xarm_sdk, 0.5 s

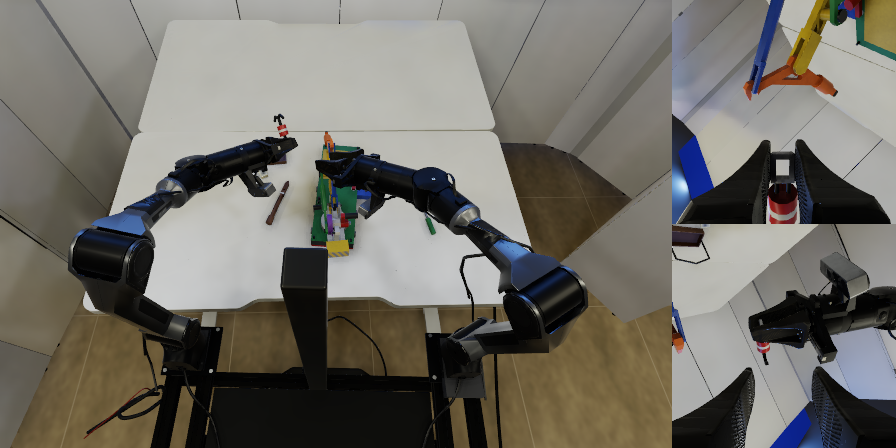R 304 1 342, 47 83 -29, -73 55 40, 39. L 390 95 292, 60 -76 -25, 43 57 -71, 15. Camera -198 -17 968, 50 0 -87, 3 -100 2
right.set_servo_cartesian([303.8, 1.1, 342.3, 126.0, 60.3, -177.0])
right.set_gripper_position(332)
left.set_servo_cartesian([390.2, 94.6, 292.3, -109.2, 41.7, -154.7])
left.set_gripper_position(127)

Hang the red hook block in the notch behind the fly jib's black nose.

right.set_servo_cartesian([316.4, 22.9, 343.2, 122.3, 59.8, -180.3])
right.set_gripper_position(325)
left.set_servo_cartesian([319.4, 58.9, 293.9, -118.0, 59.4, -181.1])
left.set_gripper_position(0)
